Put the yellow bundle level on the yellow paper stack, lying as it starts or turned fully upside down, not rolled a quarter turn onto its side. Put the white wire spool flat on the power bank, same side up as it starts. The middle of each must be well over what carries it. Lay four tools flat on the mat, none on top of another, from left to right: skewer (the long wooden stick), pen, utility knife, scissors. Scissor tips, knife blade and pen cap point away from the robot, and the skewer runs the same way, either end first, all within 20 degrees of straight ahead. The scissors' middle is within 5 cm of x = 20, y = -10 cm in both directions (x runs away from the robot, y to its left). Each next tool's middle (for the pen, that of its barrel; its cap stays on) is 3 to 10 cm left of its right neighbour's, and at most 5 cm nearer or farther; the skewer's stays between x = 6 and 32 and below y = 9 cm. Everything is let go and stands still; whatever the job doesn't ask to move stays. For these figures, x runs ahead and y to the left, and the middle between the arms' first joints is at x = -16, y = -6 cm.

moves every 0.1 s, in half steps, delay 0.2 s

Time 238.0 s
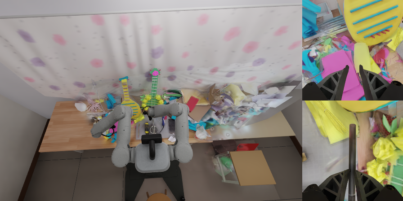C561 R488835390480592532501467595011e550715344 L402810358520579558594500467024e449711338

hold
R498500498500494500490e502500500
R491500491500484500490e504500500
R486500478500470500490e508498499
R484504466500460500490e510498499
R488506458500454498490e512498499
R497508453499452494490e512498499
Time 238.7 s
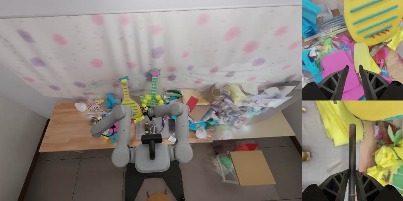C561 R485835386474592529482466592011e551715344 L402810358520579558594500467024e449711338

R503510454499456492490e510498499
R506508462499464494490e508498499
R507506473498478496490e506498499
R505504489498492498490e504500500
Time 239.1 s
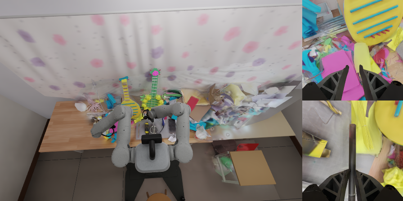C561 R485837378470593520452467582011e552715344 L402810358520579558594500467024e449711338

R503504494
hold
R500502496
R500502496
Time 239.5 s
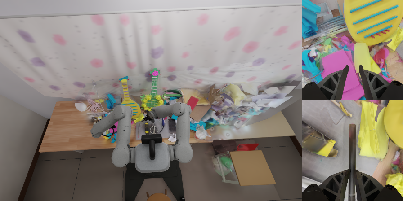C561 R485837377470594518449468580011e553714344 L402810358520579558594500467024e449711338

R500502496
R500502496
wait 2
R494500495500494502490e498500500
R477498489502482504490e494502501
R460498480503466506490e486504502
R443498466503452508490e480508502
R441498451501442508490e475510503
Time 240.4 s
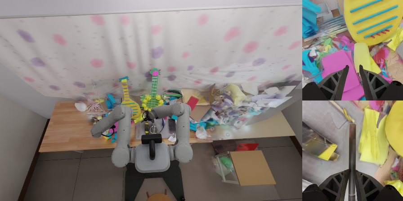C561 R481837374465592514440466572011e551715344 L402810358520579558594500467024e449711338

R446500438499434506490e474510503
R463504432500430502490e474510501
R482510430500430500490e474510501
R497512435498436496490e476510501
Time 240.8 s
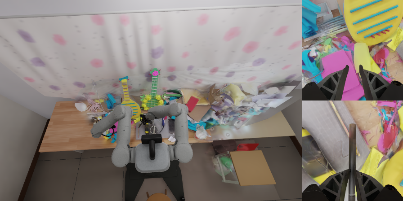C561 R470837361458591495414463536011e547717345 L402810358520579558594500467024e449711338

R512512449499446492490e478508500
R512508465499458494490e482506500
R508506481500474496490e490504501
R503502494500492498490e496502500
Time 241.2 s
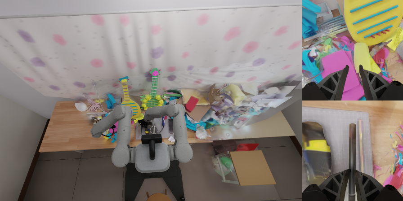C561 R472839349468592478406466498011e543718345 L402810358520579558594500467024e449711338

hold
hold
hold
hold
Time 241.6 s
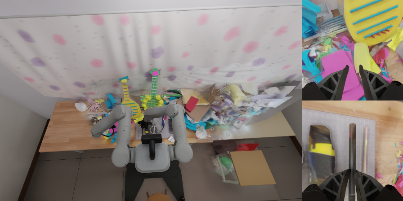C561 R472839348469592477406467495011e542719345 L402810358520579558594500467024e449711338

R500510502
R500520502
R502524500
R502520500
R502516500
R500510500
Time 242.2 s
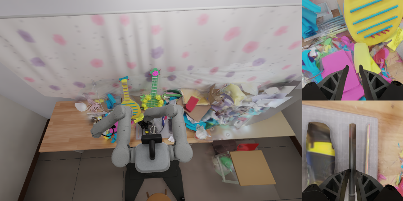C561 R472843349469592477406467495011e541721345 L402810358520579558594500467024e449711338

R500510500
R502510502
R502512500
R502512500
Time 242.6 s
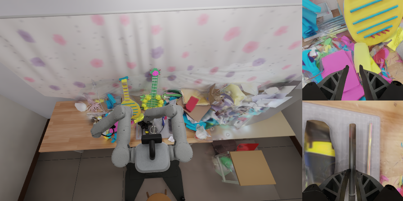C561 R472844349469592477406467495011e541723345 L402810358520579558594500467024e449711338

R502512500
R502508502
hold
hold
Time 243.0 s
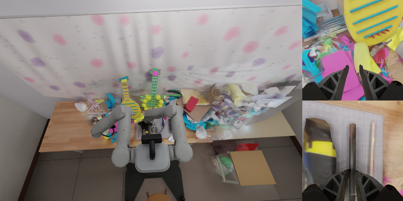C561 R472846349469592477406467495011e540724345 L402810358520579558594500467024e449711338

hold
R502502500500500500514
R502502500500500500509
R502502500500500500506
hold
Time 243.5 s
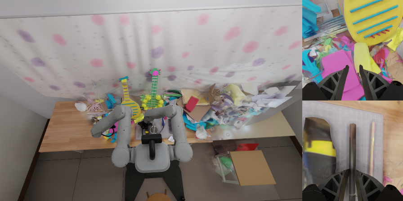C561 R472846349469592477406467495020e540724345 L402810358520579558594500467024e449711338

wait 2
R504488502
R507476507
R509468507
R507466507
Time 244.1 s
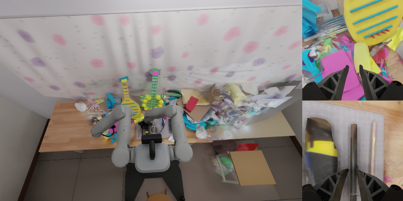C561 R473845349469592477406467495020e541723345 L402810358520579558594500467024e449711338

R507466507
R507466507
R509466507
R510466505
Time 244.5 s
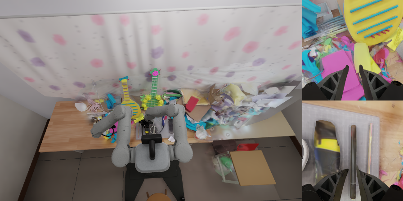C561 R475839351469592477406467495020e544718345 L402810358520579558594500467024e449711338

R509466507
R507468507
R504480504
R500490500
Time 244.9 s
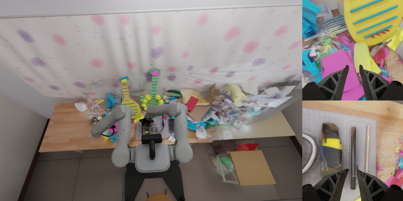C561 R477833352469592477406467495020e546714344 L402810358520579558594500467024e449711338

R498496496
R498496498
hold
hold
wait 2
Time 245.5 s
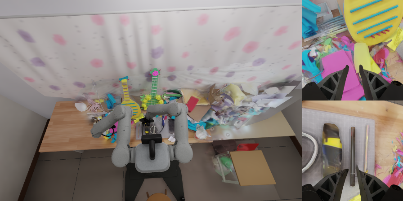C561 R477832352469592477406467495020e547713344 L402810358520579558594500467024e449711338

hold
hold
hold
hold
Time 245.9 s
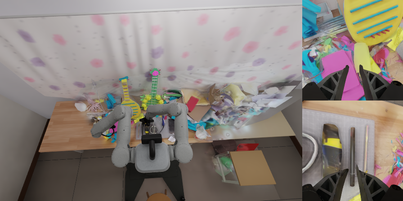C561 R477831352469592477406467495020e547713344 L402810358520579558594500467024e449711338

hold
hold
hold
hold
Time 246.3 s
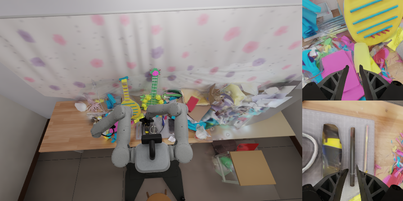C561 R477831352469592477406467495020e547713344 L402810358520579558594500467024e449711338

hold
hold
hold
hold
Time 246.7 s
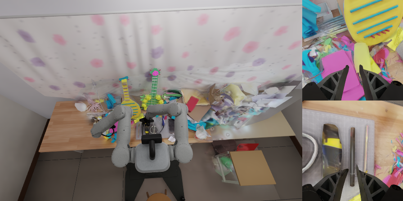C561 R477831352469592477406467495020e547713344 L402810358520579558594500467024e449711338

done
